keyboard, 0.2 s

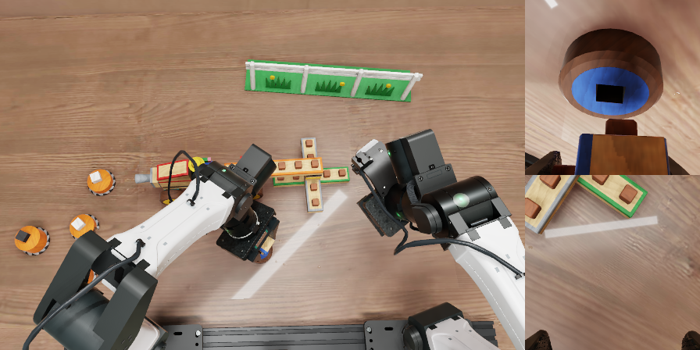R 201 736 218, -13 93 33, 79 -11 61, 58. L 0 842 151, 34 91 -25, 54 2 84, 43. Camera 903, 0 94 33, 100 0 0

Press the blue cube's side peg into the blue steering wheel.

R> x1 L> a1 f5 w1 k1 e1 x43
